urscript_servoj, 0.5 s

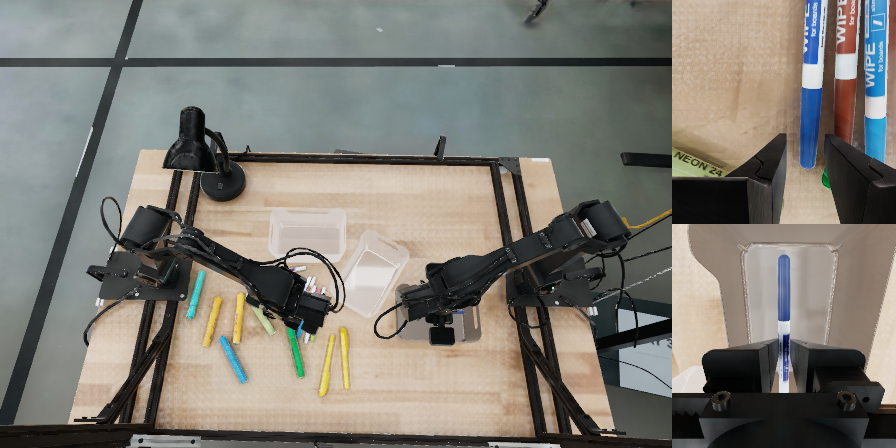R joints 18 93 61 -58 0 20, -87 -200 73, 1 0 -100, -100 2 -1, 9. L joints -16 108 68 -49 0 -82, -96 144 22, 1 1 -100, -41 -91 -1, 18. Camera -321 27 1023, 43 0 -90, 2 -100 1
servoj([0.3204, 1.6163, 1.0714, -1.0194, 0.0011, 0.3462]) # right
rq_move(226) # right
servoj([-0.2759, 1.8872, 1.1882, -0.8639, 0.0026, -1.4359]) # left
rq_move(197) # left

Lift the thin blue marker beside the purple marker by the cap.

servoj([0.3222, 1.6785, 0.9647, -0.8501, -0.0001, 0.3465]) # right
rq_move(178) # right
servoj([-0.2773, 1.9078, 1.1827, -0.8381, 0.0025, -1.4323]) # left
rq_move(255) # left
